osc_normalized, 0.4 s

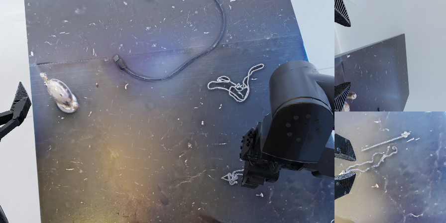R 314 -155 37, 0 0 -100, -93 37 0, 23. L 588 328 117, 92 -27 -29, -29 -96 0, 95. Camera 206 40 899, 30 -5 -95, -17 -99 0

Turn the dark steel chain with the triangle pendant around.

[0.002, 0.006, -0.035, 0.000, 0.000, 0.000, 0.48, 0.000, 0.000, 0.000, 0.000, 0.000, 0.000, -1.00]
